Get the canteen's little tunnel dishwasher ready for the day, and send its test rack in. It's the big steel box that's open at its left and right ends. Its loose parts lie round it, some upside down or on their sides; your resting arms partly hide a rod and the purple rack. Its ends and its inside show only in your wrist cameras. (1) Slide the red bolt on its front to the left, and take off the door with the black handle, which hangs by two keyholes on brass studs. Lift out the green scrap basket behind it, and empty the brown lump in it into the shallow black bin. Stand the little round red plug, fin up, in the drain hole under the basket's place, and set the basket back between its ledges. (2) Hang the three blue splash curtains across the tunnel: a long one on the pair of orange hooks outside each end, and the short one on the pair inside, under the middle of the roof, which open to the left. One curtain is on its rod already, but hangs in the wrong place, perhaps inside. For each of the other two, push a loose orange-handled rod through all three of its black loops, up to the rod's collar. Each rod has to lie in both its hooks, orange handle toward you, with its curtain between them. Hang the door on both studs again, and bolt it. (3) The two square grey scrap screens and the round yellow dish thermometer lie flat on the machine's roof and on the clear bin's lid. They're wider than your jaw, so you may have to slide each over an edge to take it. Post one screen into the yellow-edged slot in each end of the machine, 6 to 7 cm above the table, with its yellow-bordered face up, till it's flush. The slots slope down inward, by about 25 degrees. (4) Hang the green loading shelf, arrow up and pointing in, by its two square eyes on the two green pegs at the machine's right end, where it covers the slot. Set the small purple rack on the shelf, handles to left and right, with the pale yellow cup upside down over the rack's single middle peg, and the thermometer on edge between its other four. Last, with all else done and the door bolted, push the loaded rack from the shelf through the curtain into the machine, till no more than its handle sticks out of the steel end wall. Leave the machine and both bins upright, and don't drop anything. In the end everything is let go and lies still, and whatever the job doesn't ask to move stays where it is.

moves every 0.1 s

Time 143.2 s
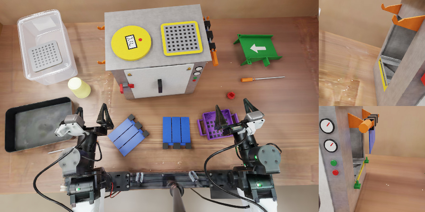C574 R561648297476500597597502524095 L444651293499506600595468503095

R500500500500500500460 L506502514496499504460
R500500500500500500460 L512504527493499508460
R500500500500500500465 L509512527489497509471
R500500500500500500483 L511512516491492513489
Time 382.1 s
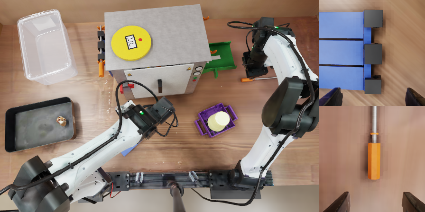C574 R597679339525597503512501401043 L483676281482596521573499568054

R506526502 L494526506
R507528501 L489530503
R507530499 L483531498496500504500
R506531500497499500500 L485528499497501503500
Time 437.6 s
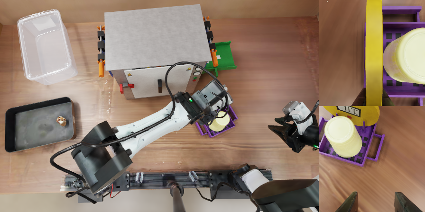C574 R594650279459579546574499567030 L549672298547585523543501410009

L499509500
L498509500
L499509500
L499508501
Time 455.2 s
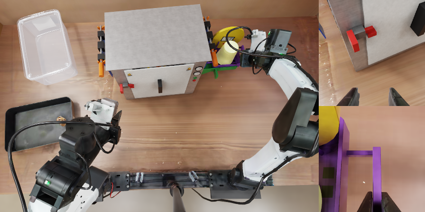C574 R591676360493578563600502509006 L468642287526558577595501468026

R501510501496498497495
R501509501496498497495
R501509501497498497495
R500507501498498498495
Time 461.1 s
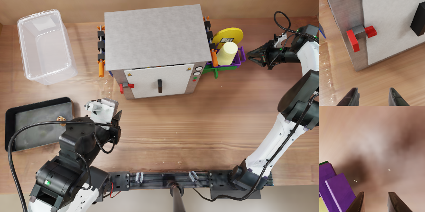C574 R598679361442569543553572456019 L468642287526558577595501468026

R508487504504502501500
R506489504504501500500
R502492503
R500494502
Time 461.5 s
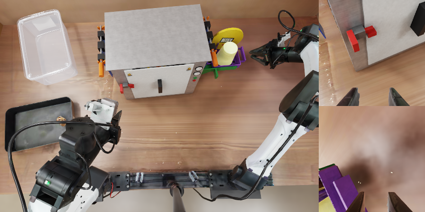C574 R600678362442567546552574457019 L468642287526558577595501468026

R500495501
R500496501
R500496501
R500496500
R500496500
R500496500
R500496500
R500496500
R500496500
R500496500
R500497500
R500497500
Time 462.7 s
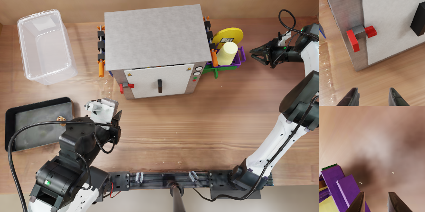C574 R600677362442567546552574458019 L468642287526558577595501468026

hold
hold
hold
hold
R494501500499500500482
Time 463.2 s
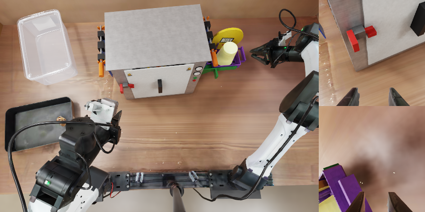C574 R600676363442567547552574458012 L468642287526558577595501468026

R489501499499500500482
R487502498499500500495
R482505495
R481509495496500501500
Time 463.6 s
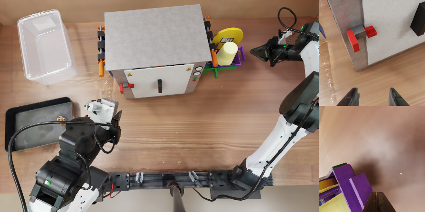C574 R598674363443566549553575461000 L468642287526558577595501468026

R482511494496500502500
R484510494496501501500
R484509494496501501500
R484509494495501501500
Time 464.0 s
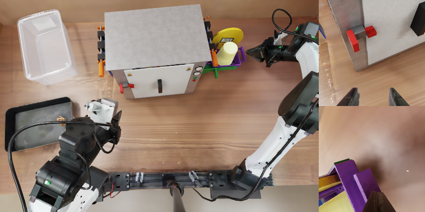C574 R594674363443566549553575461000 L468642287526558577595501468026

R483509494495500501500
R483510494495500501500
R483511494496500501500
R480511493496500502500
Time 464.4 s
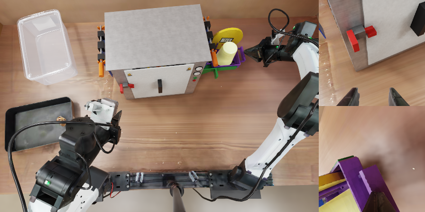C574 R592674363444566550553575461000 L468642287526558577595501468026

R477511492495500502500
R475512492495500503500
R476513492494500502500
R480513492494500502500
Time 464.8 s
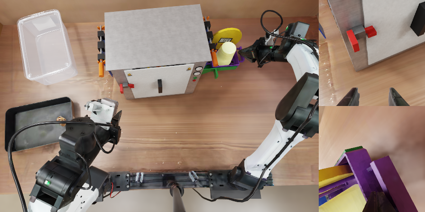C574 R585674362442566549553575461000 L468642287526558577595501468026

R483512493495501501500
R483511494496501501500
R481511493495500501500
R476512492495500502500
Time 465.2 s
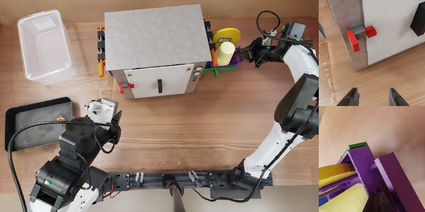C574 R583673362443566550553575461000 L468642287526558577595501468026

R474513492495500502500
R470515490494500502500
R467517489493499502500
R466519489493500502500
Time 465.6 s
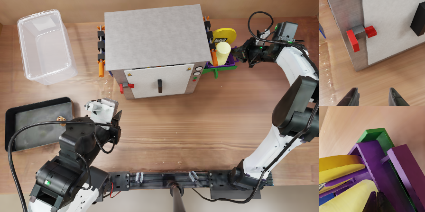C574 R575673361442565550553576463000 L468642287526558577595501468026

R471519490493500502500
R479517490493502501500
R488513492495502500500
R490511493495502500500
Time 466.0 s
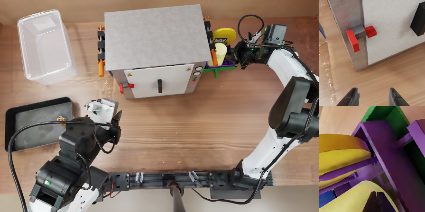C574 R569674360442565549553576461000 L468642287526558577595501468026

R488512493495501501500
R486512492496500501500
R483513491496500501500
R482513491495500501500
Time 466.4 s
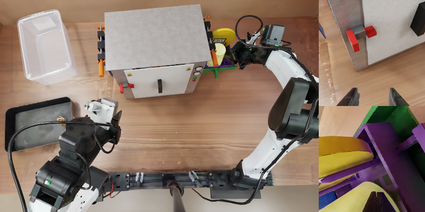C574 R567674360443565550552576461000 L468642287526558577595501468026

R483513491495499501500
R487513492495499501500
R490514492495499501500
R491514492495500501500
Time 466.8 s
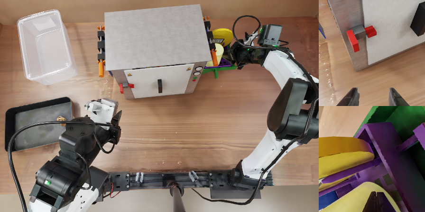C574 R566674360443566549552575461000 L468642287526558577595501468026

R491514492495500501500
R491513492495499501500
R492513492495499501500
R493512493496499501500
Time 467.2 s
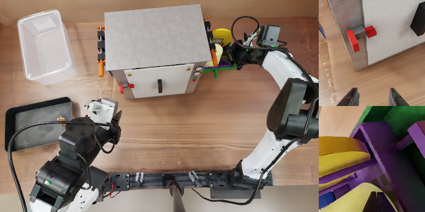C574 R565675360443566548552575460000 L468642287526558577595501468026

R495510494497499501500
R497507496
R497507496
R498507496
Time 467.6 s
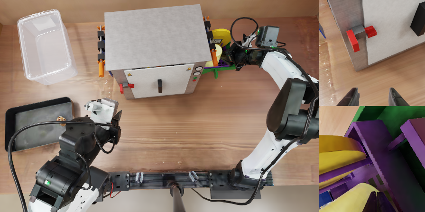C574 R564675359443566548552575460000 L468642287526558577595501468026

R498507496
R502500497498500500500
R506493498500500500500
R509485500
R512479502
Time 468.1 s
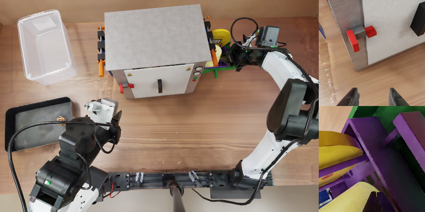C574 R564675358442567546552574457000 L468642287526558577595501468026

R518474504503500499500
R523470508506500499500
R530472512508500498500
R538473517509500498500
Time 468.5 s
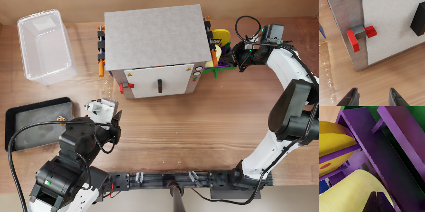C574 R566673355441569542551572453000 L468642287526558577595501468026

R544478518509500498500
R545486518508500498500
R541498515506499498500
R538502514505499498500
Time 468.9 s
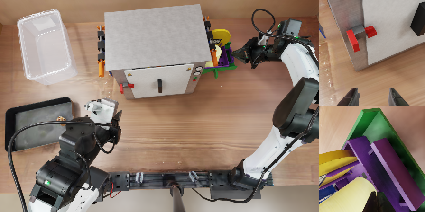C574 R577670357441568543551573454000 L468642287526558577595501468026

R529500513506499498500
R522501512506499498500
R517505511506499498500
R515504511505500498500
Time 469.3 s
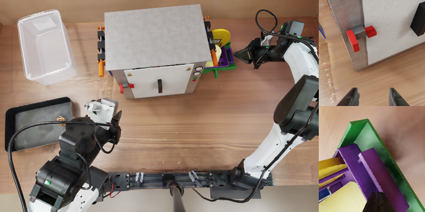C574 R580672358441568543551573455000 L468642287526558577595501468026

R515506510505501498500
R514507509505501498500
R512510507503501499500
R510512504
